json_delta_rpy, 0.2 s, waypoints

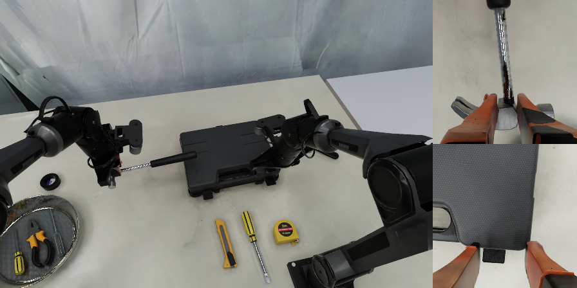R 287 -272 87, 25 -1 -97, 10 -99 4, 41. L 334 139 130, 3 -6 -100, -100 3 -3, 19. Camera -92 -15 717, 60 -15 -78, -21 -98 2

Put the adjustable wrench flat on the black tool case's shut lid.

{"right": {"position": {"x": 12.0, "y": -14.7, "z": 8.0}, "rotation": {"roll": -1.2, "pitch": 2.8, "yaw": 3.8}, "grip": 0.42}, "left": {"position": {"x": 10.6, "y": -29.7, "z": -0.9}, "rotation": {"roll": -0.5, "pitch": -0.4, "yaw": 0.5}, "grip": 0.00}}
